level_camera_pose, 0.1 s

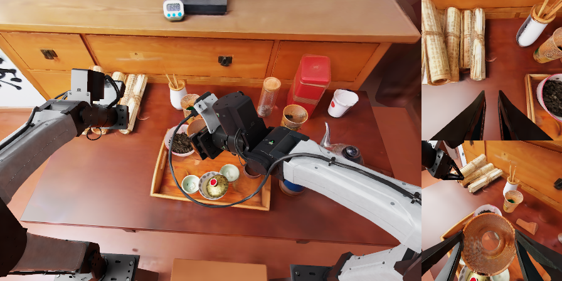R -25 491 338, -55 59 59, 72 -3 69, 76. L -275 556 432, 5 81 59, 100 0 -9, 21. Camera 709, -1 85 53, 100 1 0
R494623335445559559572497569076 L431639358505581559600500491021

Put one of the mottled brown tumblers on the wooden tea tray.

R492630332445564554569499572070 L431639358505580559600500491022
